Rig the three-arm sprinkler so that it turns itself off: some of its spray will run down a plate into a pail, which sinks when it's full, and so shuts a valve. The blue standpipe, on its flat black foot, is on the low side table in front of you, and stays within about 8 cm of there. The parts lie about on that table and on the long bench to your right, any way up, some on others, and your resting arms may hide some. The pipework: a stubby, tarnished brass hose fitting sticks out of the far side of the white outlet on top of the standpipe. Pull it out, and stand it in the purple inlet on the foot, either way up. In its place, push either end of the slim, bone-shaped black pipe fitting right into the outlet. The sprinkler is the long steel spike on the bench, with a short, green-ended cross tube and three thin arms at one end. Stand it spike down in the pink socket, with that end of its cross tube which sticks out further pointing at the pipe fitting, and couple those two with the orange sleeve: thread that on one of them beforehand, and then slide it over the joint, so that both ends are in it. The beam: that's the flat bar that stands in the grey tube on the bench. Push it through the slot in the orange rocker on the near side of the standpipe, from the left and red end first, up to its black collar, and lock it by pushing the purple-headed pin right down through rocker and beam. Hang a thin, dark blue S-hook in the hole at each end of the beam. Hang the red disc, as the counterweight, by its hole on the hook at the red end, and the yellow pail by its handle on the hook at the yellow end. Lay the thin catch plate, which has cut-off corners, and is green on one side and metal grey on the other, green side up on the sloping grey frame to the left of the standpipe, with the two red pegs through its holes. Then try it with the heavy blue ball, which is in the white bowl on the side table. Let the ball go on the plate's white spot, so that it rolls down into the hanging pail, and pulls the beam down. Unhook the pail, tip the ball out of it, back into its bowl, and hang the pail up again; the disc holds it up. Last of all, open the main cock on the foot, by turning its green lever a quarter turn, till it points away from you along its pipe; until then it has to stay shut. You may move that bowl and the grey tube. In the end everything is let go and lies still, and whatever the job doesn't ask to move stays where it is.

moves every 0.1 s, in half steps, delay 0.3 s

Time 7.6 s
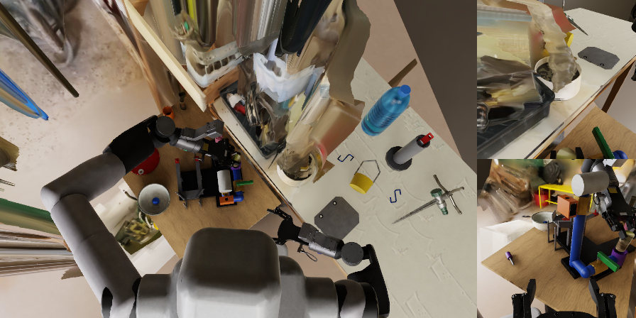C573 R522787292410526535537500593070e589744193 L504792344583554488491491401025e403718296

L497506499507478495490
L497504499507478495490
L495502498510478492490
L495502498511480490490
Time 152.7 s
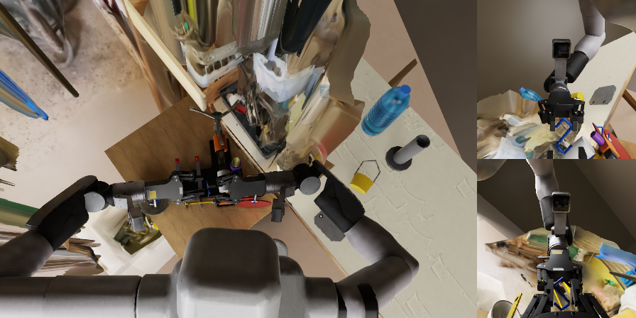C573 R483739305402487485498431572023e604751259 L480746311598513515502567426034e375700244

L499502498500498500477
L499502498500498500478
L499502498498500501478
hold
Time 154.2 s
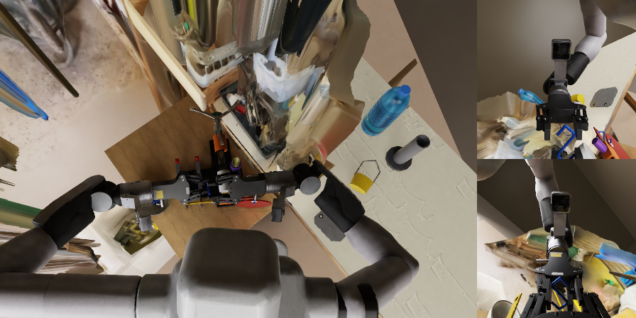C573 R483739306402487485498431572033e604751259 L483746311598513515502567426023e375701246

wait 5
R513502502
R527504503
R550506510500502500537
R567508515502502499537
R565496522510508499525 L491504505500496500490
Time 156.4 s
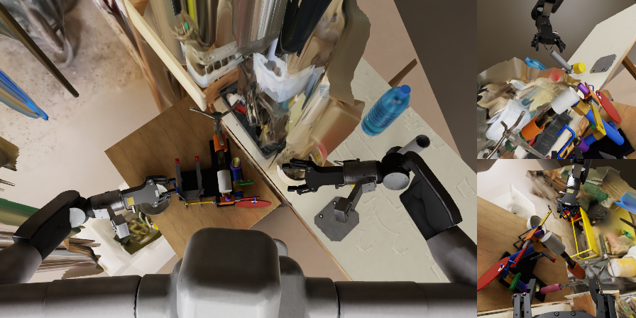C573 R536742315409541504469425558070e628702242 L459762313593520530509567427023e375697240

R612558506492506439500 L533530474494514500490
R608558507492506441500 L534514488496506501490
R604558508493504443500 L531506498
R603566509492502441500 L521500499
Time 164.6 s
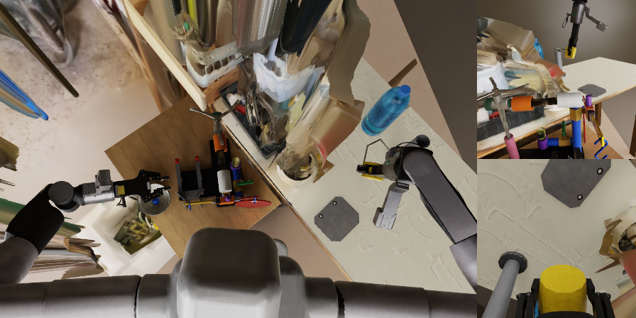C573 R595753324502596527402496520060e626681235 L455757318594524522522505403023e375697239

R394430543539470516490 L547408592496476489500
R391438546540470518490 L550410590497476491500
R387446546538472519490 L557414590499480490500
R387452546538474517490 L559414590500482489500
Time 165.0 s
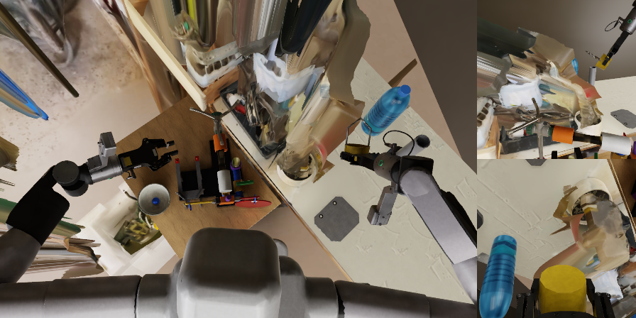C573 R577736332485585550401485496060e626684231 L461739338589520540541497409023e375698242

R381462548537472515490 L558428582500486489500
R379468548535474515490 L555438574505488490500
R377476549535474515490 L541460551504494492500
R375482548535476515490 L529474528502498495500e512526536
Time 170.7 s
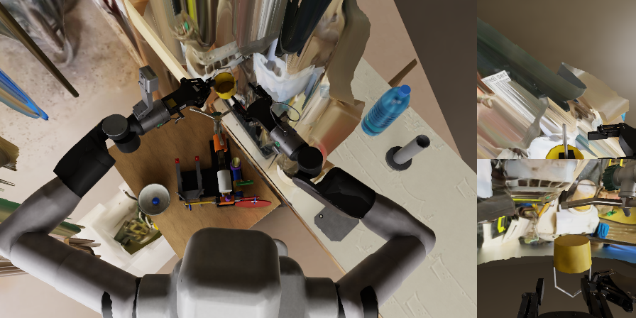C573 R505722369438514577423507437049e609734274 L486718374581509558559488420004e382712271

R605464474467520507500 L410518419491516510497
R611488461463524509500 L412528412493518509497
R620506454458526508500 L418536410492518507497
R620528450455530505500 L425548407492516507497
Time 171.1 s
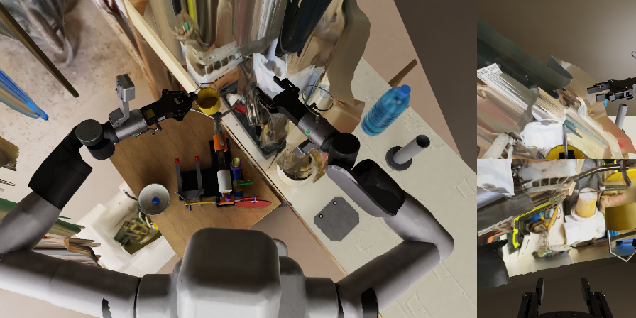C573 R521710367442527577419487443049e616726270 L474719361586514549550487415004e377706258

R620538448454532503500 L430554408494516508497
R614554444454532503500 L439562403494518506497
R614562444454534501500 L443566403494518506497
R609574441455534499500 L452572404494518506497
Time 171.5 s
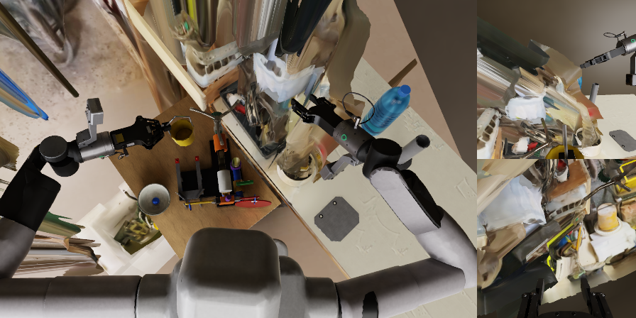C573 R543713356453548574412466467049e625714256 L458725342591521535538485409004e375698242

R605578442456534501500 L458574404494516506497
R597590439455534499500e483400432 L467580404496516506497e506468487
R593592440457534498500e480420454 L473584404497516503497e505472496
R585602439456532496500 L486592403495516504497
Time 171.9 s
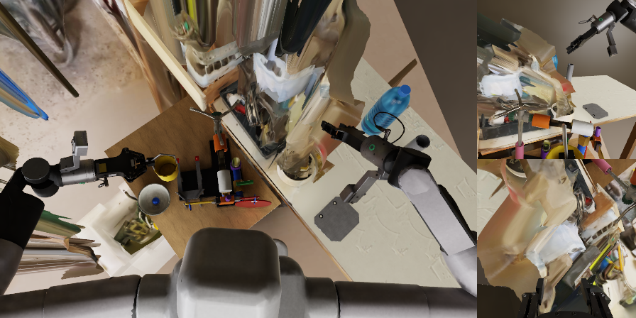C573 R564726344467570563409458499049e628695238 L448738322594526521526484405004e375692233

R577604441459532497500 L497594406497514503497
R564608442461530497500 L516592418501512502497
R561614443461528497500 L529590431502510499497
R551618444463526496500 L550578449503506497497
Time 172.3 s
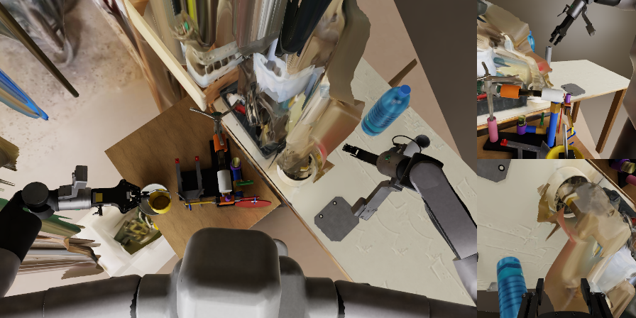C573 R581744332480587546413463533049e626681229 L443755303595529510515485402004e376688232

R543622447465526495500 L562572466505500496497
R529626450466524495500 L576550486509498495497
R522630452466522495500 L579536502508496493497
R506620462473518495500 L561518506506496494497
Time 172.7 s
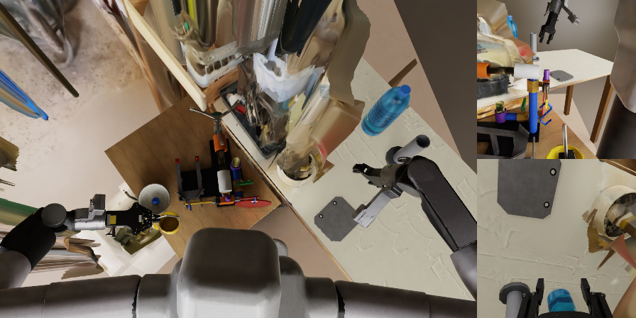C573 R593766321491596525421478557049e626683233 L449773292595530507510490401004e375692237

R496606472480514496500 L542510500502498495497
R493572479485510499500 L521504499
R495546485489506500500 L509500497
R498522494 L503500497
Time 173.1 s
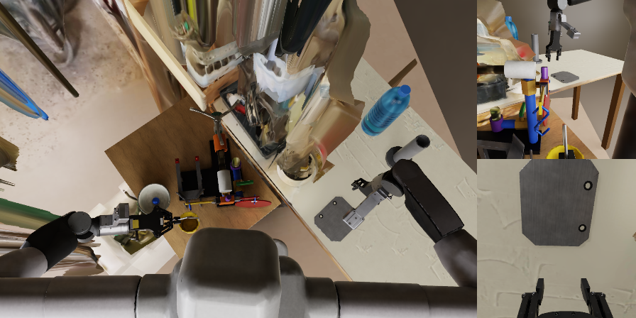C573 R598790314499600506430495571049e629697240 L462780292596527511513495401004e375699242

R499510496 L503500497
L503500497
L503500497
hold
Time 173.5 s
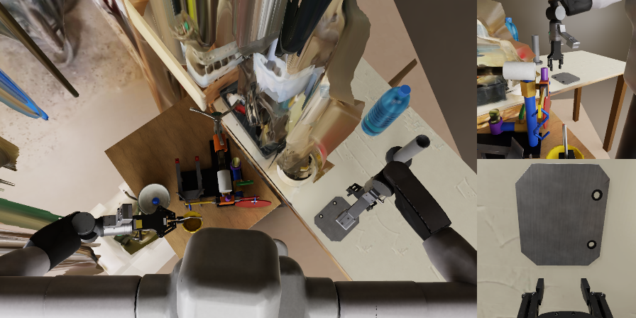C573 R597798311500600500432500574049e628706242 L464780293596526512513495401004e375700243

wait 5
L499500509
L497500516499498498497
L495502527499496496497
L494504532499494496497
L495506529
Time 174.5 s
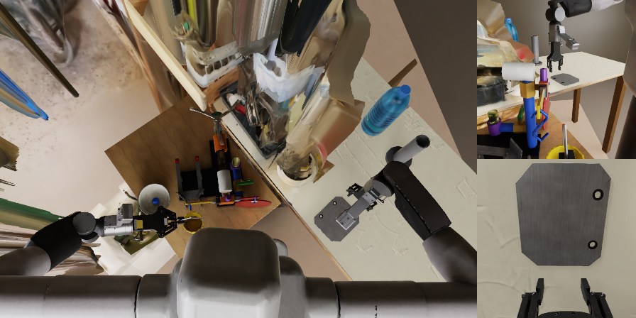C573 R597798311500600500433500574049e628706243 L464780293596525511513494401004e375701244

L497510522
L498510518
L497510516
L498506511
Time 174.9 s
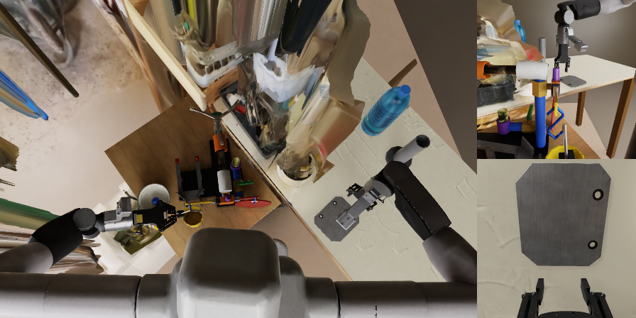C573 R597798311500600500433500574049e628706243 L463781298596523514516493402004e375703246

L498502505
L497506503
L498512505
L497516503
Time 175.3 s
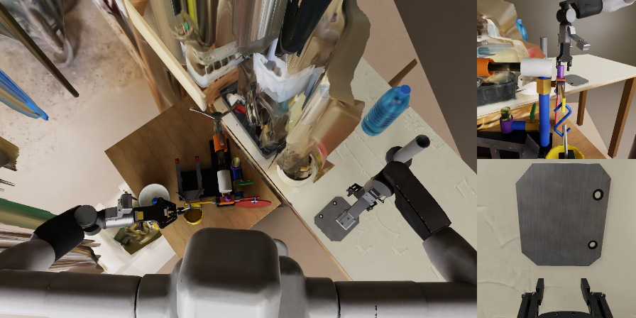C573 R597798311500600500433500574049e628706243 L463783300596523514516493402004e375705247

L497518503
L498512501
L498504501
hold
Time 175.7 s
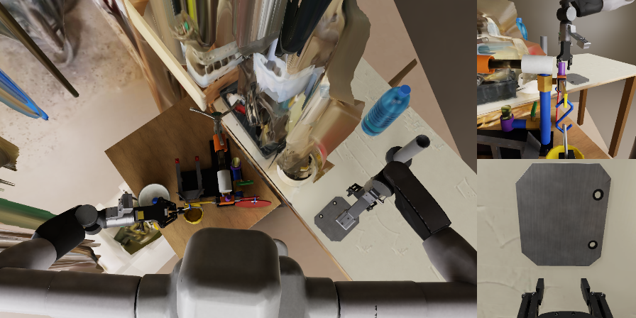C573 R597798311500600500433500574049e628706243 L463785300596523514516494401004e375706248

hold
R498512501
R496524501
R496526499
R496520499
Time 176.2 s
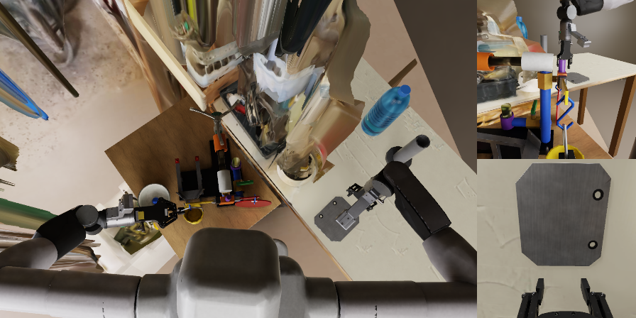C573 R597799311500600500433500574049e628707243 L463785300596523514516494401004e375707249

R498514501
R498510501
R498506501
R499504498
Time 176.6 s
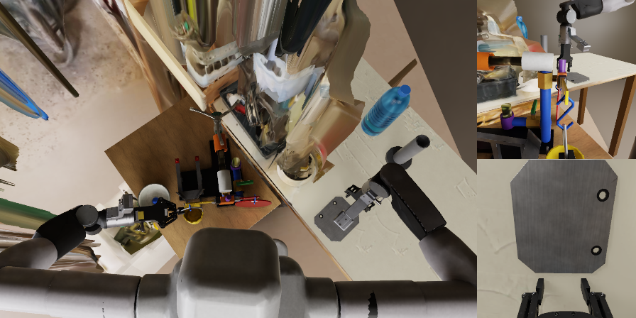C573 R597803311500600500433500574049e628709243 L463786300596524514516494402004e375707249

R499504498
R499504498
R499504498
R499504498
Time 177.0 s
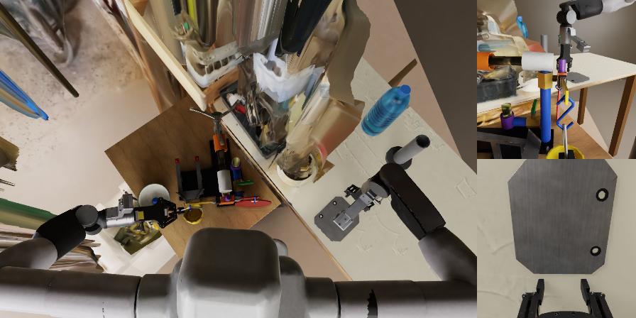C573 R597803312500600500432500574048e628710243 L463786300596524514516494402004e375707249

R499504498
R499504498
R499504498
R499504498
R499504498
R499504498
R499504498
R499504498
R499502498
R490502491
R483502482
R477502476
R475502477
R475502477
R484502484
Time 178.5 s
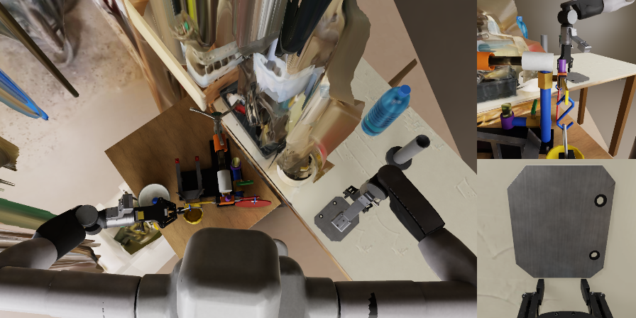C573 R595803310500600500433500574048e628709243 L463786300596524514516494402004e375707249

R486502484
R481502483
R481502481
R481502483
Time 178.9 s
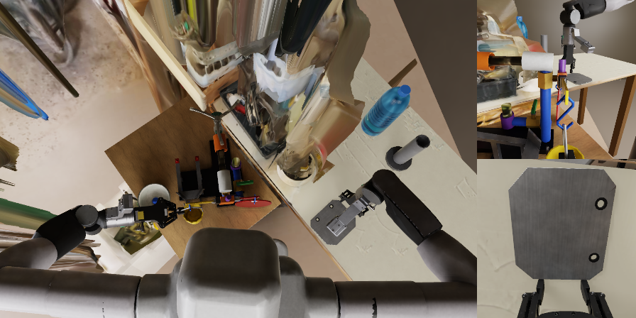C573 R592803307500600500433500574048e628707242 L463786300596524514516494402004e375707249

R487502488
R487502488
R487502488
R487502488
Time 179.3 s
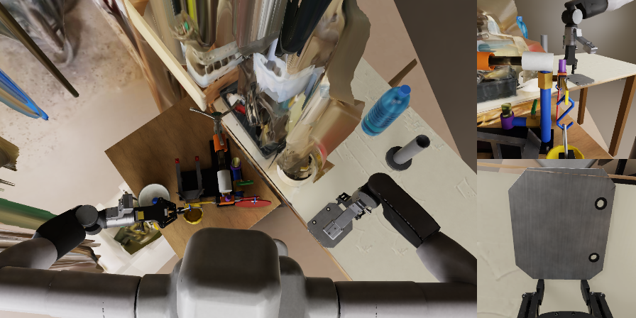C573 R589803305500600500433500574048e628706242 L463786300596524514516494402004e375707249

R487502488
R487502488
R490502489
R490502491
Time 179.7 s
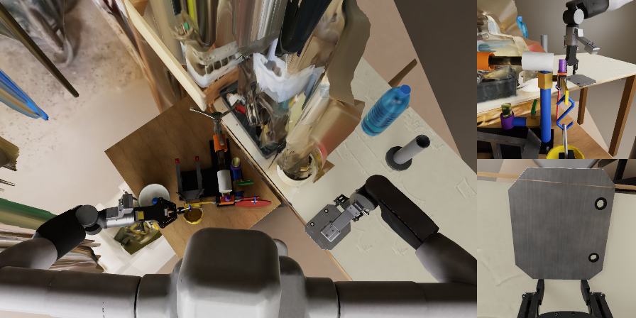C573 R588803304500600500433500574048e628706242 L463786300596524514516494402004e375707249

R490502489
R490502491
R492502490
R490502491
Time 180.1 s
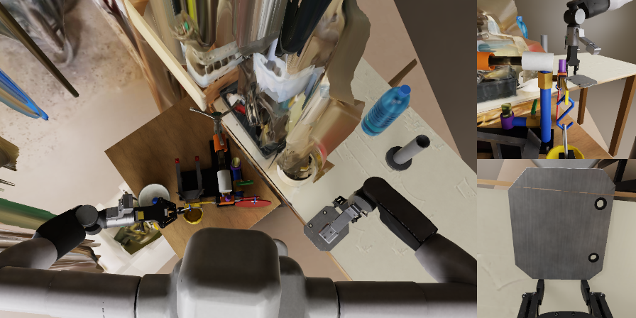C573 R586803302500600500433500574048e628706242 L463786300596524514516494402004e375707249

R490502489
R490502489
R490502489
R490502489
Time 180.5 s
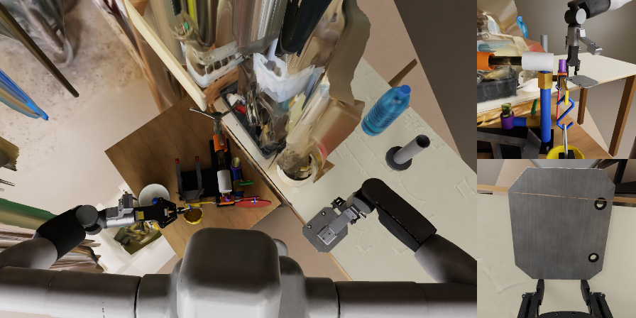C573 R585803302500600500433500574048e628705242 L463786300596524514516494402004e375707249

R490502491
R494502494
R496502495
R496502495
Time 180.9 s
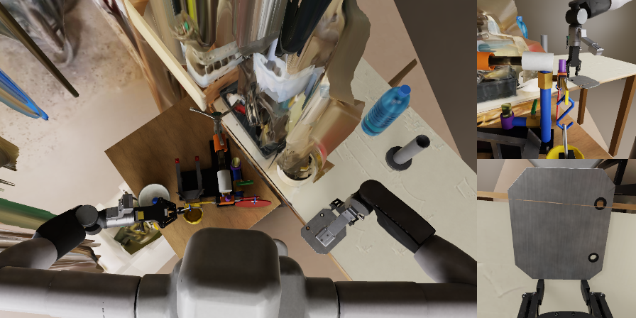C573 R584803300500600500433500574048e628705242 L463786300596524514516494402004e375707249

R496502495
R496502495
R496502495
R496502495
R496502495
R496502495
R497502497
R499502496
R499502496
R499502496
R499502496
R499502496
R499502496
R499502496
R503494501 L500500500499500498515
R509488507 L500500500499500498515
R513468514500500500479 L502502499500500500512
R512450521503500501479
R490456531505490507487 L488496496
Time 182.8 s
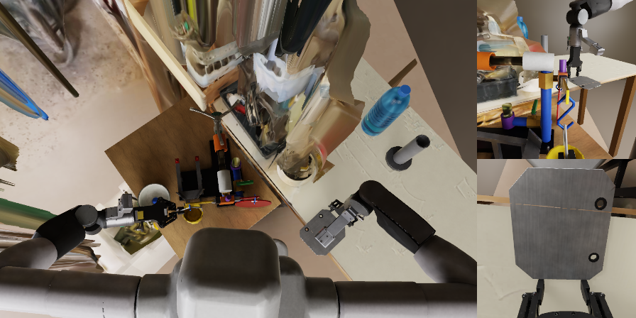C573 R584803300499600499432500574048e628705242 L463786301596523514516493402010e375707249

R469468538505482513500 L475492494
R445474536508482529500 L454488503
R431472534513482538500 L443484513501498502500
R437478513516488539500 L441474550505492507500
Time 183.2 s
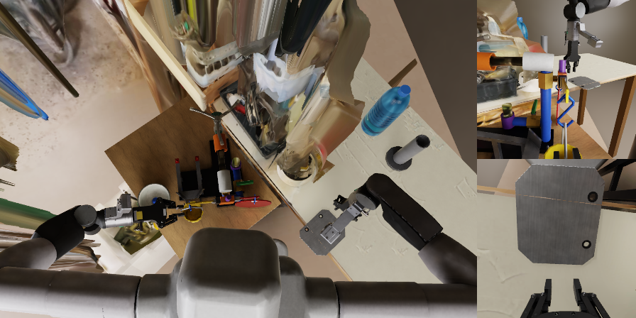C573 R583796302496600499429498570028e629702241 L461785300596523514516493402017e375707248

R440484498516494541500 L445466578505488509500
R448494472517502543500 L442456601506486511500
R448498461520508544500 L438452608505486513500
R455504444520514546500 L442454603506488511500
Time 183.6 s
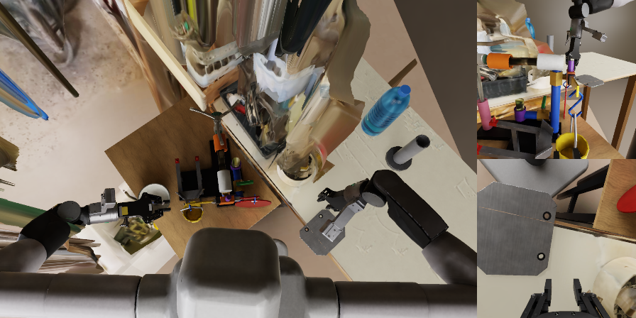C573 R567792308467594507426470560028e628699241 L451781306595525517519494402017e375703246

R457508437520520546500 L447458592505488509500
R463514430521526543500 L465472563505492507500
R466516425521528543500 L480480541504496505500
R473520423522534539500 L493492517
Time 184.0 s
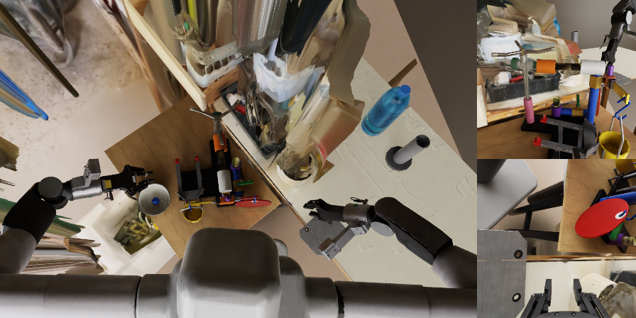C573 R555790301438575525447437556028e627684238 L439773326591532527529497404017e375701245

R481526422520538533500 L498496507
R490530421519540525500
R496532427520544521500
R506532437518544509500
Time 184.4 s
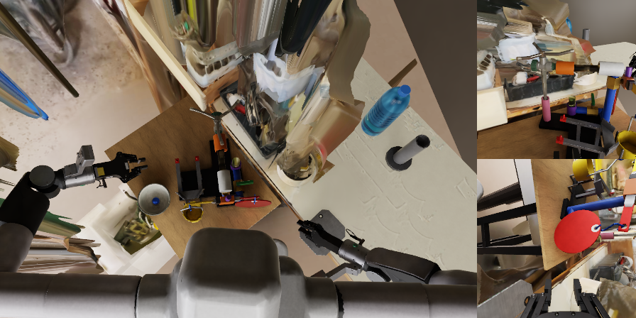C573 R549792289429546553481415549028e628690239 L435769333589535530532500405017e375702246

R514532444513544500500
R524526458509542490500
R531526466507542485500
R535522479505538479500e479550446
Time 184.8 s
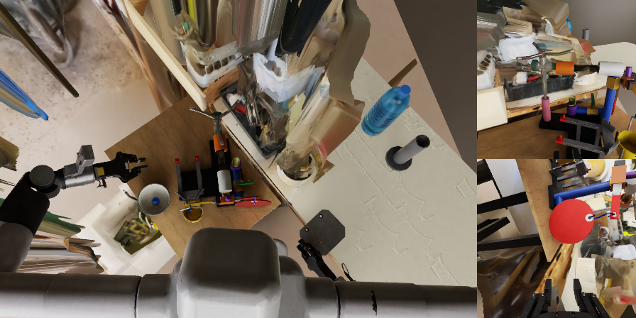C573 R551797277447529580504407536028e628710236 L435769333589535530532500405017e375702246

R538520487504534475500e478530429
R535514492502528480500
R522510490500518487500
R510502499500508494500
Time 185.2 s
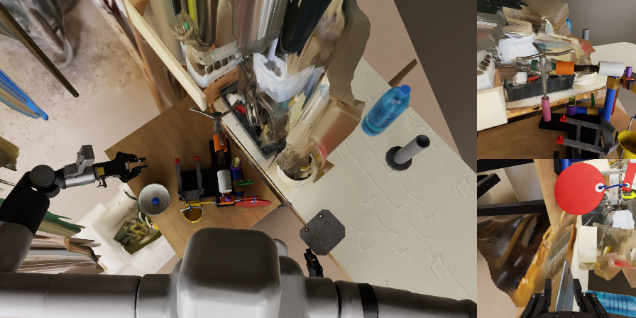C573 R558802271476528593501404529028e624723229 L435769333589535530532500405017e375702246

R505500502
R504500505
R504500505
R504500505
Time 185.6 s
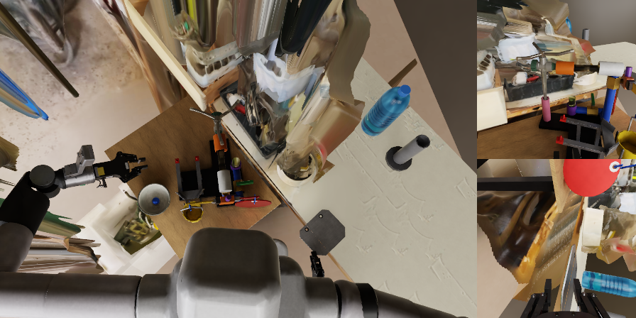C573 R562803270489530595497405530028e622725221 L435769333589535530532500405017e375702246

R504500505
R504500505
hold
hold
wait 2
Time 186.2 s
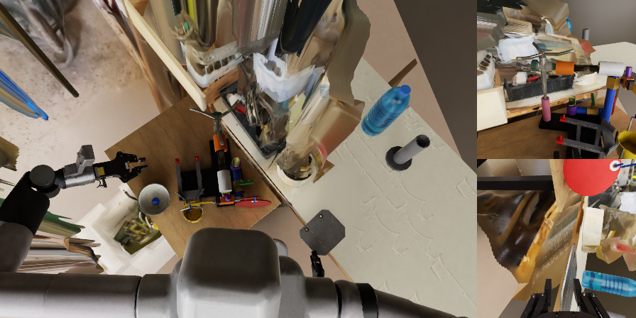C573 R562803270489530595497405530028e622725221 L435769333589535530532500405017e375702246

R497500510
R496498518
R490494533
R487494543e499498490
R488492538e497496484
R493496523
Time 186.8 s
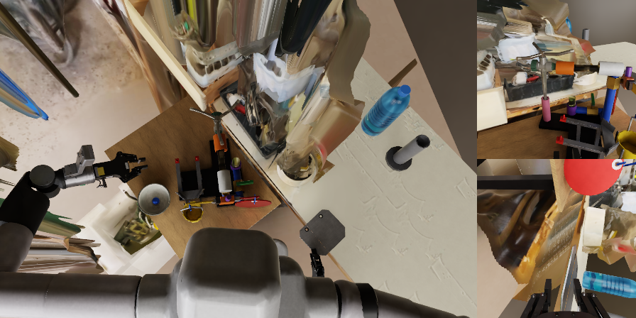C573 R562804272489530595496405530028e622725221 L435769333589535530532500405017e375702246

R495498510501500502472
R498496505503500501472
R498496501502500499484
R501504497497500499493e497494484
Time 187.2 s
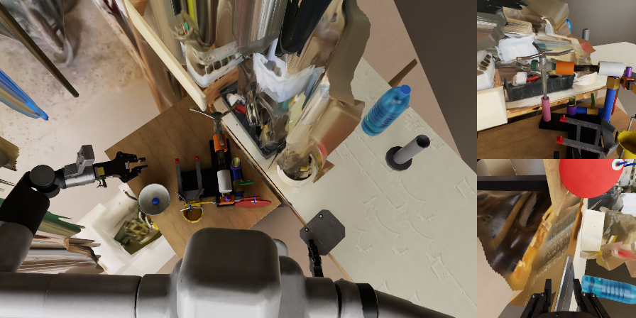C573 R560803279489530595496405530022e621725220 L435769333589535530532500405017e375702246

R501504496496500501494e498492482
R502508493496502501494
R501508491
R501508491
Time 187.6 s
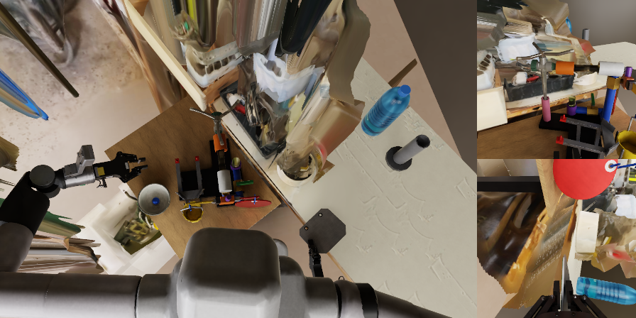C573 R559801280488527596496404527006e621725219 L435769333589535530532500405017e375702246

R501508491
R502508493
R502500493e499488485
R500490494e502480487
R500478494
R499468496
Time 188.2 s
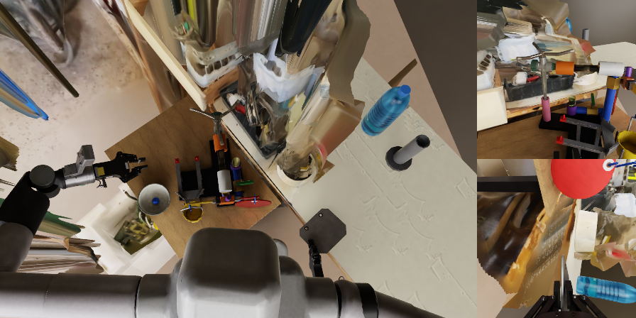C573 R559801280488527596497404527006e621724218 L435769333589535530532500405017e375702246

R499468498
R499474498
R500484500e502484493
R497488503e499490490
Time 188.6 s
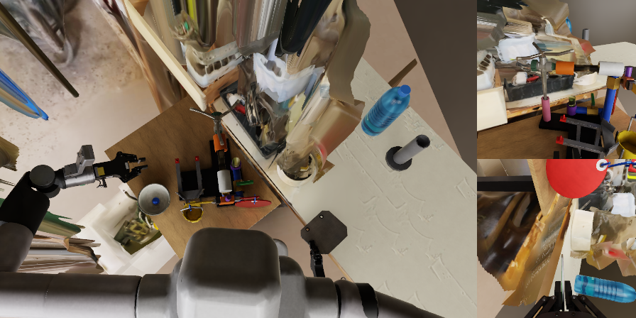C573 R560797279489529595497404529003e622720217 L435769333589535530532500405017e375702246

R498494501
R497494503
R497492503
R497492503
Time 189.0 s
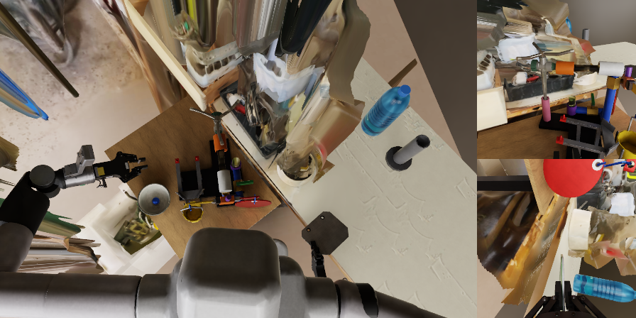C573 R560795279489530595496405530003e623718217 L435769333589535530532500405017e375702246

R497492503
R498492505
R498492505
R499494503
R499494503
R499496503
R499496503
R499496503
R499496503
R499496503
R499496503
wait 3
R498484501 L506494506498498494506
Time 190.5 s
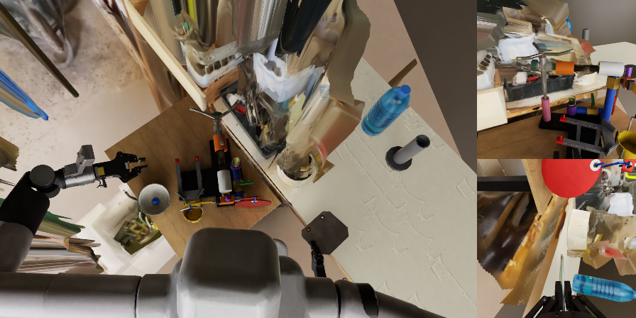C573 R560795279489529595497404529003e623717217 L435769333589535530532500405017e375702247

R498470501 L512486511495496491506
R496454495504494501498 L526474519486494479500
R490444491511490502498 L538460525481492469500
R478436486523478507498e506472504 L547458526474490460500
R467430484536470511498e504480499 L550456523469488454500
R467430484535466515498 L551464512467492452500
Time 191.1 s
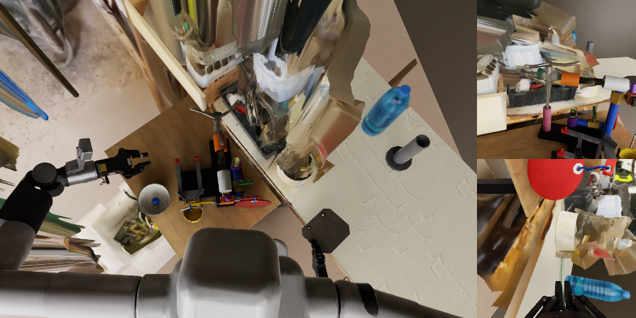C573 R559786279486525596497403525003e625714220 L438765336591526531535489407023e375703248

R460424495536462524498 L548472504465494453500
R457418511532460531498 L542472498465494453500
R460420518524462534498 L538472493464496451500
R459420527514462540498 L531464487466500450500
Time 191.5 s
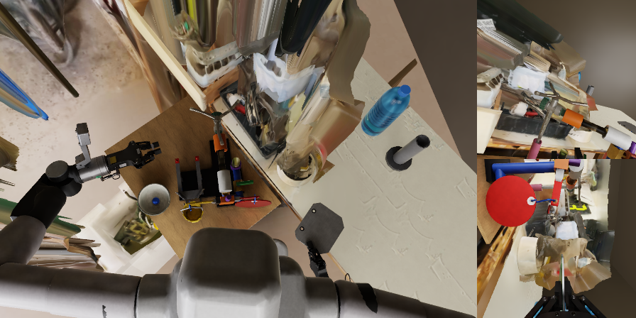C573 R551770277463497593506400500003e626710222 L447756341593503536534457416023e376707252

R457422536508462546498 L526454484468502450500
R456424543502462548498 L516446484476504455500
R458428550497464547498 L509444482482506460500
R460432554493466547498e481550464 L504458488489504474500
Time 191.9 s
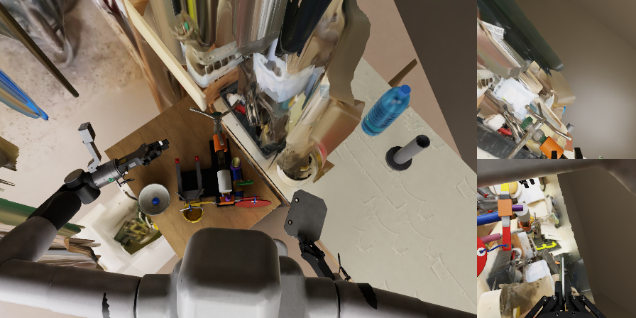C573 R542753281443471577536407492003e626709223 L454747341589478541515429431023e376710254

R462438555487468547498e475566458 L503472490495504485500
R467442558482472546498 L501486496497502492500
R465444557480470547498
R462448555478468546498
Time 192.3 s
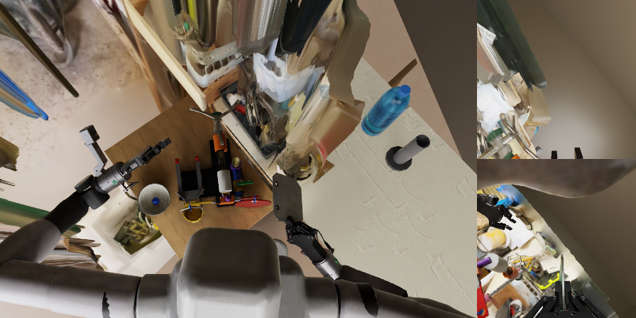C573 R532740290437454563566426512003e624716222 L455737339583462541494421439023e376710253

R462452555475468545498
R463458553474468541498
R463460551471466540498
R461466552469466538498 Le499508492
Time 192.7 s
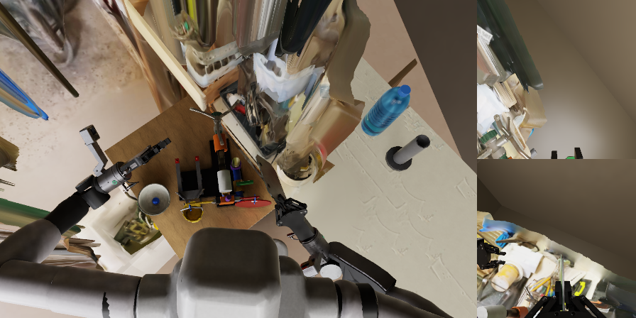C573 R525730302441445559581457540003e620730221 L455736338582461541492420440023e376710253

R458468550468466536498 Le499508492
R458472550468466535498
R458476549467466533498e484526556
R456482549464466531498e484522550
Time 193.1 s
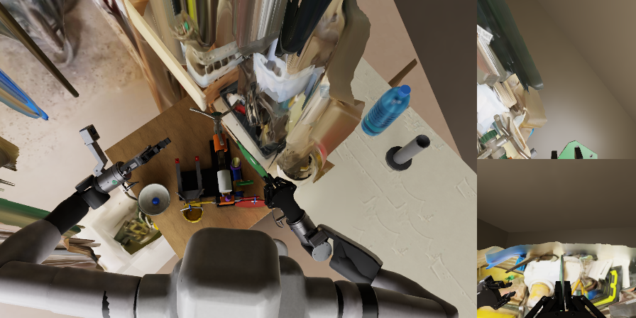C573 R518724314444443560576494565003e617738232 L455736338582461541492420440023e376711252

R458488549462466530498
R455494547460464526498
R453500546460462525498
R451512542460462520498
